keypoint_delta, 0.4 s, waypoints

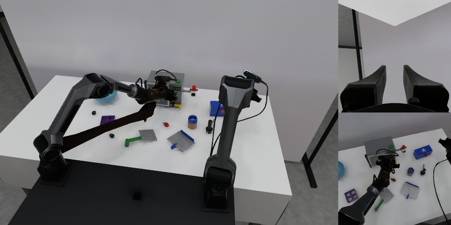R 395 692 961, 60 45 66, -68 -14 72, 23. L 11 753 1038, 51 45 73, -82 0 57, 35. Camera 888, 0 65 76, 100 0 0

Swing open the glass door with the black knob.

R501500499502501499495500505 L498500502502507495495505501
